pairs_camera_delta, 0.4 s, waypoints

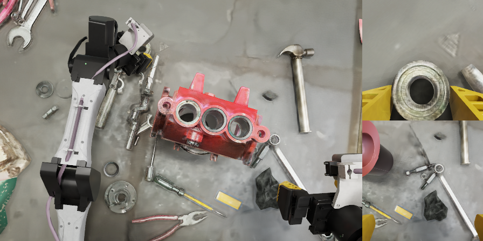R 242 119 504, -10 -37 93, 100 -4 9, 94. L -121 -208 809, 44 -37 82, 68 73 -4, 52. Camera 808, 7 -10 -99

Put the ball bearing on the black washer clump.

R: position x=+0 y=+0 z=+0 rotation rx=+0.1 ry=+0.0 rz=+0.0 | L: position x=-47 y=+142 z=-72 rotation rx=+2.3 ry=+0.1 rz=-2.2 grip=-13
